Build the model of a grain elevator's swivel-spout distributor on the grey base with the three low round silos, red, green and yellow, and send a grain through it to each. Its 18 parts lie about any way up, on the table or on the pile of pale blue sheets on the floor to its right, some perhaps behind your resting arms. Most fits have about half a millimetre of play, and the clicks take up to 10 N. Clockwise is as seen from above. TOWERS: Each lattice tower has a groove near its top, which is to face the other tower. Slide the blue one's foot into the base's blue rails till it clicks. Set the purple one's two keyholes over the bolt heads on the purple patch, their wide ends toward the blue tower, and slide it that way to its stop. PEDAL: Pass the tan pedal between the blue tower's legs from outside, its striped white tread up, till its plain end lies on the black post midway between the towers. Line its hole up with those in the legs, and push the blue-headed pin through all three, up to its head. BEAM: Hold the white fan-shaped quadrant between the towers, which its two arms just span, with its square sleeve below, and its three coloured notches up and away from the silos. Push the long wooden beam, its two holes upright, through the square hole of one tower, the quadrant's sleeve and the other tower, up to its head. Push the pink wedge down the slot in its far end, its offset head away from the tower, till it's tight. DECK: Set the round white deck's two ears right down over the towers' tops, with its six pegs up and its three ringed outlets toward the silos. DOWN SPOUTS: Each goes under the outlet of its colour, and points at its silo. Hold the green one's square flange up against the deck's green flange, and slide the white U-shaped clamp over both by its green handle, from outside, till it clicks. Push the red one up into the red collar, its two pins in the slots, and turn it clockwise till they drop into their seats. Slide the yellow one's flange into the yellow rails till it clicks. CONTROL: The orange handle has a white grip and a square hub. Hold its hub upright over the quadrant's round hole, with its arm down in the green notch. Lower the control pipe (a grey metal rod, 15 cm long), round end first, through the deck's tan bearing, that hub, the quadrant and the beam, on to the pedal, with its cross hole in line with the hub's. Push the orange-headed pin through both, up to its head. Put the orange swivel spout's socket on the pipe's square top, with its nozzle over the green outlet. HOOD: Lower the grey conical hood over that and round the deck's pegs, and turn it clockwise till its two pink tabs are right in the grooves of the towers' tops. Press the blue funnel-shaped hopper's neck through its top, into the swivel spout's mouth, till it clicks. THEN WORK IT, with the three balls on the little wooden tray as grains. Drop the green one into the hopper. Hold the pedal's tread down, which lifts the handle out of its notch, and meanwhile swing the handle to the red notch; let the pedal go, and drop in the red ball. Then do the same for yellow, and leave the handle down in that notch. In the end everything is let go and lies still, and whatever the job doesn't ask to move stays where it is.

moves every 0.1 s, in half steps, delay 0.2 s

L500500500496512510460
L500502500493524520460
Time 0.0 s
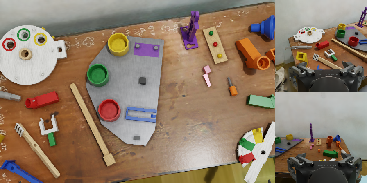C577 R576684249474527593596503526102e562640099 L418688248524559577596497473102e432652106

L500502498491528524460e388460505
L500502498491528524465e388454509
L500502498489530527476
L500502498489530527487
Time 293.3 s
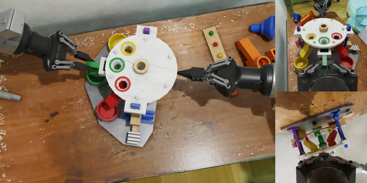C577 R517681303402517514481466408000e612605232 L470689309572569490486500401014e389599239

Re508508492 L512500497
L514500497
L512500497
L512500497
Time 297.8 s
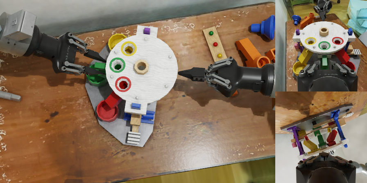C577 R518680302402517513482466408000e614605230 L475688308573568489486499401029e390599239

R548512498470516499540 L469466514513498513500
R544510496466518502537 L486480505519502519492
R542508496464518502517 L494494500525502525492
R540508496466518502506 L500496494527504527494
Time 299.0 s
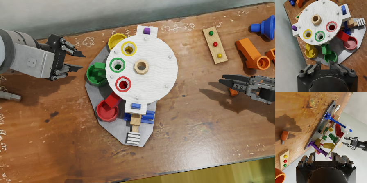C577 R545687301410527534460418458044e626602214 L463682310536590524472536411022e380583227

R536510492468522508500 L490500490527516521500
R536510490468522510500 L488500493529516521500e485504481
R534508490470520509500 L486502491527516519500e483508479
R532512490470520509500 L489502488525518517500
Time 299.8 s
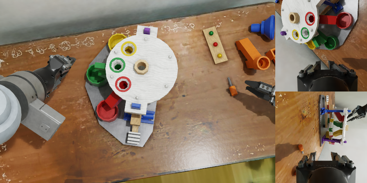C577 R560692298418533547468406511044e631601202 L456682309520581555440555442022e374581220

R527510489473522513500 L479504489523524517500
R529512489473524513500 L478504491523526515500e478512463
R527512487473522515500 L478506491521526515500e476516461
R525510489473522515500 L475508489519526515500
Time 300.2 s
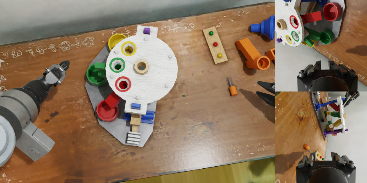C577 R568694296424536554481408535044e633600196 L452682308521572566425555464022e371582214

R528510491475524515500 L477508489519526515500
R525508489475524517500 L474506491519528513500
R523510487475524517500 L476506491517530513500
R523510489477524517500 L468506496515528515500
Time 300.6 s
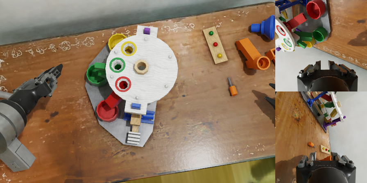C577 R574696295430539560499416554044e634599191 L448682307528564571414550489022e367584207

R523510489477524517500 L470506497515528515500
R523510489477524519500 L468506498515528515500
R522508491479524519500 L468506496513530515500e486516461
R522508491479524519500 L468506498513532515500e488516465
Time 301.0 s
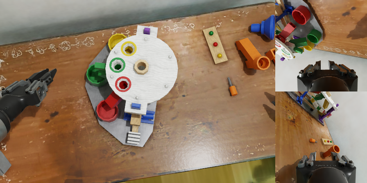C577 R580699293437541566521427566044e635598187 L444683305538559571409540515022e364585199

R522508491479524519500 L468504502511530514500
R522508493479524521500 L468506500509530516500
R520508493481524521500 L468504500509532516500
R520510491481526521500 L468506500507532516500
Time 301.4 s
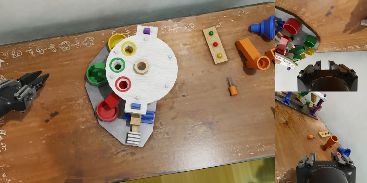C577 R586701292444543570543442570044e636598183 L440684304548558566413527540022e362587194

R517512489481526521500 L466508502505530518500
R517510489481526523500 L468506502505532518500
R518510491483526523500 L470506499505532518500e505496514
R516510493483524523500 L468506502503532520500e507494518
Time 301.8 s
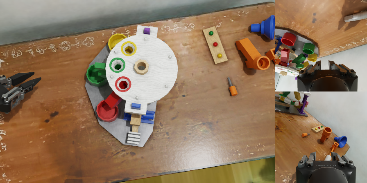C577 R591702291451545575564460566044e636597180 L435686302556561555423515562022e362586194

R514510491483524523500 L472506501501532518500
R516508495485526525500 L474504503501532520500
R514508495485526525500 L472506501499530520500
R514510495485526525500 L476506501497530520500
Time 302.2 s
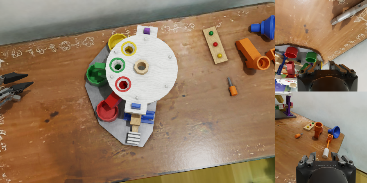C577 R596704291459546579581479555044e636597178 L430687301560569542439505579022e364584199

R514508495487526525500 L474508501497532522500
R504506496493514514500 L476508501497532524500
R494504496 L476508501495530524500
R494500498 L478508501493528522500
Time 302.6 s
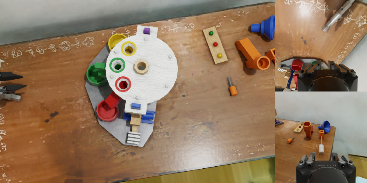C577 R600705291466547581592497540044e636597177 L426689300556578526459499591022e368579208

R494500498 L478508501493528524500e528486543
R494500498 L478512499493528526500e530486543
R494500498 L486510501493526524500
R494500498 L486510501491526526500
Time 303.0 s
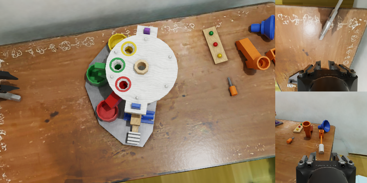C577 R600706290466548581592498539044e636597177 L422692299546588511480498598022e375575217

R496500498 L484512497489526529500
L486512499489524529500
L486514499489524529500
L486516499489522531500
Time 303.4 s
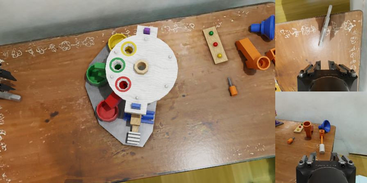C577 R600706290466548581592499539044e636597177 L419694299529596498499502600022e384571227

L488514499489522531500
L490514498489518529500
L492512498491516526500
L492510498493512522500
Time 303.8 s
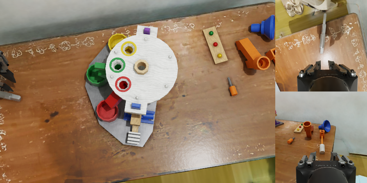C577 R600706290466548581592499539044e636597177 L417696298507599488514511598022e395568237

L494510498493510520500
L492512498493510522500
L496510498493512522500
L498506498495506512500
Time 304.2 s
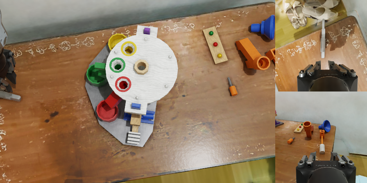C577 R600706290466548581592499539044e636597177 L416699298490598483520519596022e405568243

hold
L494500500
hold
hold
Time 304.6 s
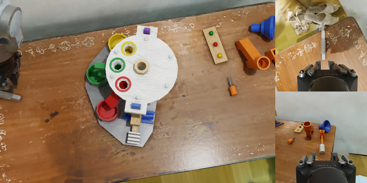C577 R600706290466548581592499539044e636597177 L416700298482596481523523595022e410569247

hold
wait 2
R487516523 L494526494494500502500
R478528539498502502500 L487546489488500505500
R476528539 L489548486488502505500
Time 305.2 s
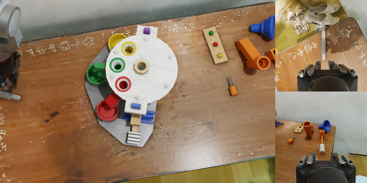C577 R599706291466547581592499539044e636597178 L415700298481596480522524595022e410570247

R488522533 L492536494494500502500
R493520530 L494526496
R493516528 L494522494498500502500
R495510522 L496516498
